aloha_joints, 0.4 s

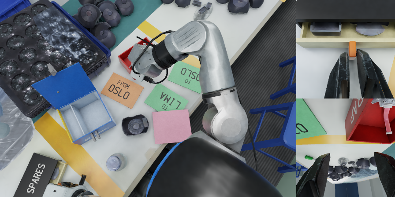R joints -109 -60 128 -12 23 59 54, 280 -294 101, 5 -57 -82, 100 -2 7, 54. L joints -6 68 -32 -27 -86 7 57, 281 241 17, 72 24 -65, 32 -95 0, 8. Camera 102 10 690, 18 -25 -95, -82 -57 0
[-0.109, 1.193, -0.554, -0.463, -1.493, 0.116, 0.988, 0.10, -1.910, -1.043, 2.225, -0.211, 0.393, 1.022, 0.937, 0.66]

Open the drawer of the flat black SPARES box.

[-0.004, 1.206, -0.554, -0.571, -1.438, 0.056, 1.042, 0.00, -1.910, -1.043, 2.225, -0.211, 0.393, 1.022, 0.937, 0.68]
